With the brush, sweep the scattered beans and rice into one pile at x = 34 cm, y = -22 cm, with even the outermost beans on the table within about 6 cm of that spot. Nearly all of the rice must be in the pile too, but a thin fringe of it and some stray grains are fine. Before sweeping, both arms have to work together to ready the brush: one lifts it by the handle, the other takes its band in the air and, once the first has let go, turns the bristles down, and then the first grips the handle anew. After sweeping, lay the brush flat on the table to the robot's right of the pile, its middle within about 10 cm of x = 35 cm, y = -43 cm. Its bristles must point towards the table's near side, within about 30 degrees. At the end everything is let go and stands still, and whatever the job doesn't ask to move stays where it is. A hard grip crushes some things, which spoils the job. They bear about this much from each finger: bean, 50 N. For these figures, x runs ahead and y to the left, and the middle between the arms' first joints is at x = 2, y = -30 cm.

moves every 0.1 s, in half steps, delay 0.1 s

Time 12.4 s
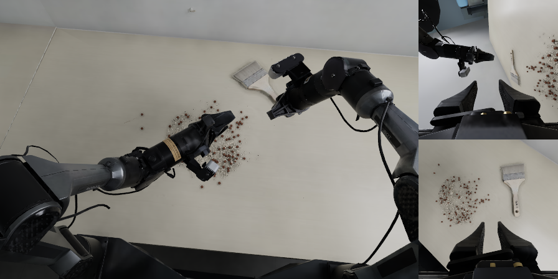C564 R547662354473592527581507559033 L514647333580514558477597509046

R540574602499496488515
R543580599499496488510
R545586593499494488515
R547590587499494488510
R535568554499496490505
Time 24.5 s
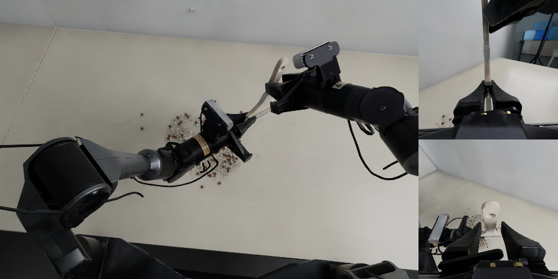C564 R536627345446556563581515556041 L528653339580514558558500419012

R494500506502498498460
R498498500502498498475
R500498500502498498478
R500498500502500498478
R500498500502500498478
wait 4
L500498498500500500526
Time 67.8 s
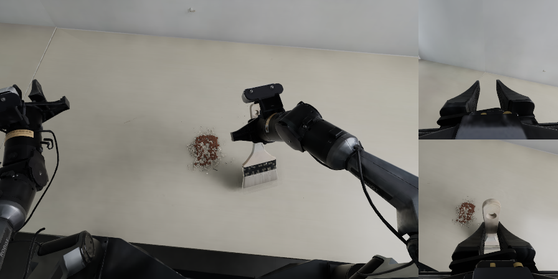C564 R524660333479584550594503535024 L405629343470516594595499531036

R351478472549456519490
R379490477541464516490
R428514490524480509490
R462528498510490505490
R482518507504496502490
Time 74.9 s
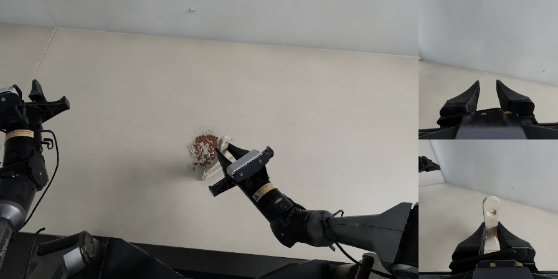C564 R507657322444522580582499557024 L405629343470516594595499531036

R468506540
R470508536
R478506527
R485506517
R496488506
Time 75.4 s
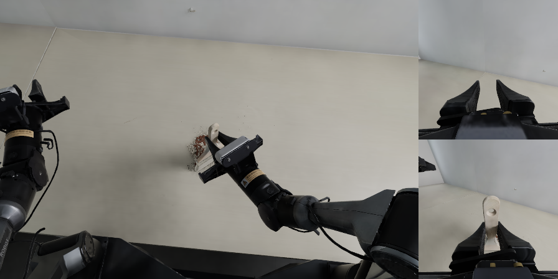C564 R502657328444522580582499558024 L405629343470516594595499531036

R500470500
R507464512479490485490
R515458527464482472490
R532476532450484461490
R547498521444486455490
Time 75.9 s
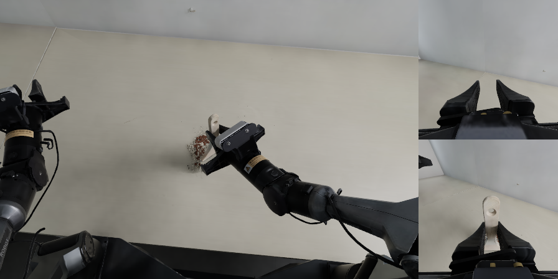C564 R505652331443543571578500563024 L405629343470516594595499531036

R561526513443496453490
R571542512443506453490
R587552521444522455490
R596564529444532457490
R606566532448544467490
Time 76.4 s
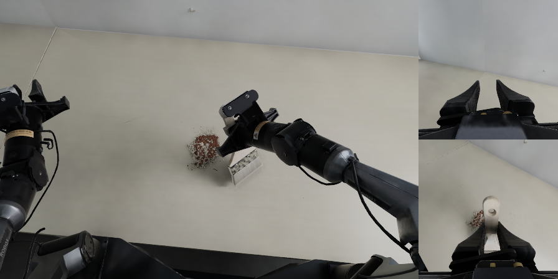C564 R518661335466581548581500558024 L405629343470516594595499531036

R614560532451552473490
R621548529459562482490
R623540527465568488490
R607528520474562493490
R593518513480554495490
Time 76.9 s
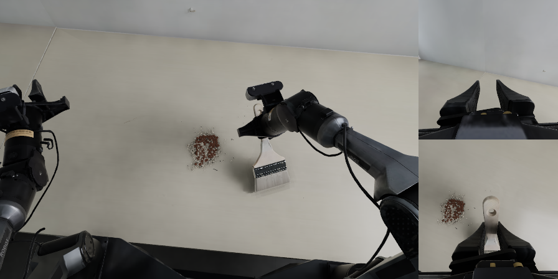C564 R541673341492595531598501521024 L405629343470516594595499531036

R558506507488534495490
R532498504494518498490
R514494501496506498490
R510494501
R510492501
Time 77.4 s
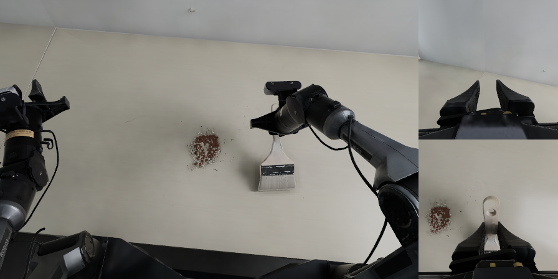C564 R547675342497596527600501507024 L405629343470516594595499531036

R510494501
R508494500
R504496500
hold
hold
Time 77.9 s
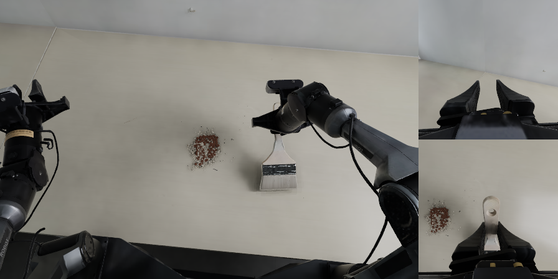C564 R548674342498597526600500506024 L405629343470516594595499531036

hold
hold
R483458511522508497490
R465418524542518494490
R434398542560526495490
R411396555568526498490
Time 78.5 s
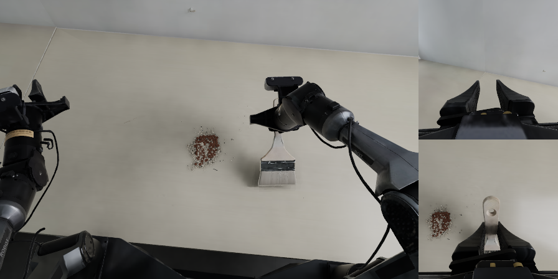C564 R544666345505591540600495499024 L405629343470516594595499531036

R396414568572526498490
R390432572570528498490
R388462572568530496490
R392478570566530494490
R417496557556526493490
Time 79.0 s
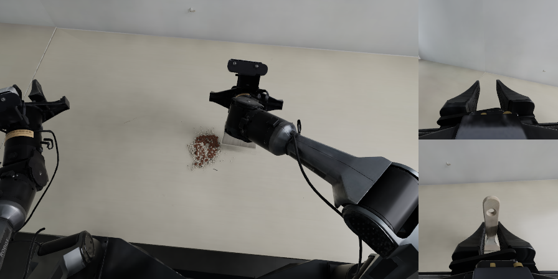C564 R521655360519562576598497479024 L405629343470516594595499531036

R438508543548522495490
R467516520530514498490
R486520503516508499490
R493510488508502500490
R491508479
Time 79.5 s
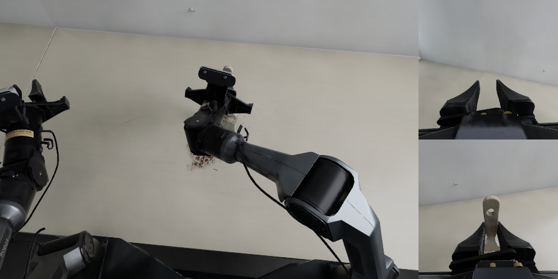C564 R513658365527545585595500470024 L405629343470516594595499531036

R490508463
R485510449
R483510443
R485510443
R490510455
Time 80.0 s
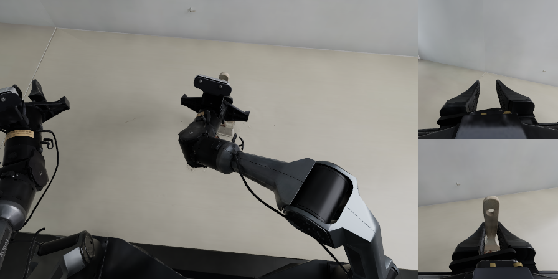C564 R510657358527543586596500471024 L405629343470516594595499531036

R496510468
R503490484
R506468492
R549480483472494504490
R590490473450484507490
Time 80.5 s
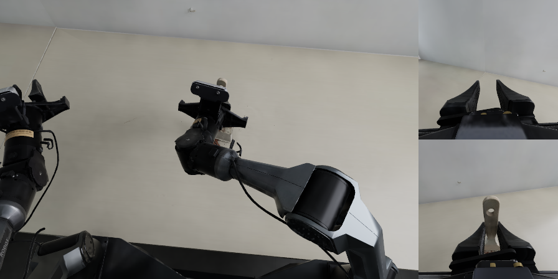C564 R510656355526547584596498472024 L405629343470516594595499531036

R620510467433476510490
R626530463427472510490
R618552461427470512490
R609564458427468512490
R590586461427468512490
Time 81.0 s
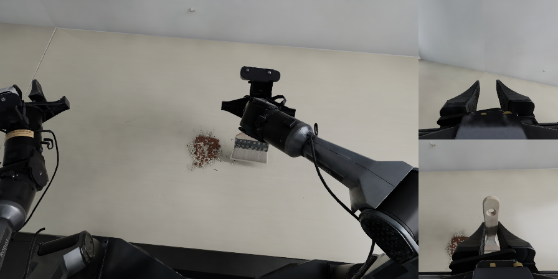C564 R538661349512584553599494487024 L405629343470516594595499531036

R572600464427468514490
R542596472439474513490
R519588479449480509490
R501552488472488506490
R492522494488494505490
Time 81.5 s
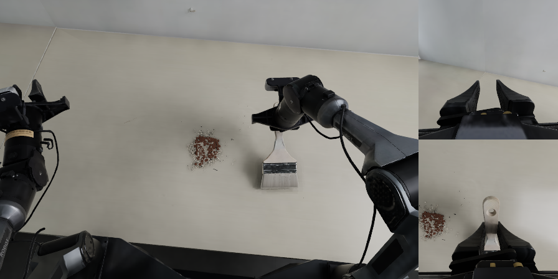C564 R549679344501599516600498505024 L405629343470516594595499531036

R492504496496498504490
R494498498
hold
hold
hold
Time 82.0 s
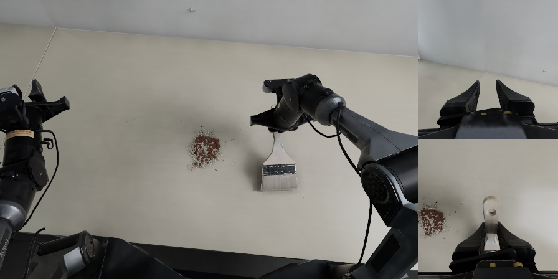C564 R548679344500599516600499506024 L405629343470516594595499531036

hold
hold
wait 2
R500526506488500499490
R499554512476500499490
R501566514478500499490
